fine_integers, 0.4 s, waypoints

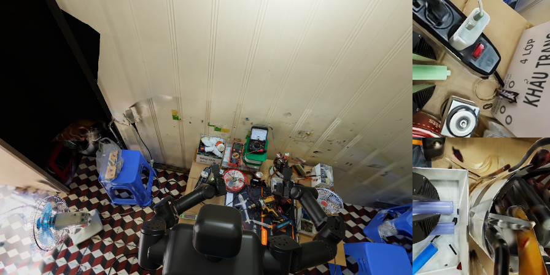R 487 -415 34, 41 -2 -91, -5 -100 0, 18. L 484 10 17, 45 16 -88, 33 -95 0, 33. Camera -89 41 1435, 54 3 -84, 10 -99 3
48686,-41513,3364,30667,-752,6535,1800,48374,980,1742,-29271,-4874,-7347,3342

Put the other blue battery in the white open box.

48675,-41480,3238,30681,-645,6542,3346,48366,855,1516,-29290,-4741,-7384,0
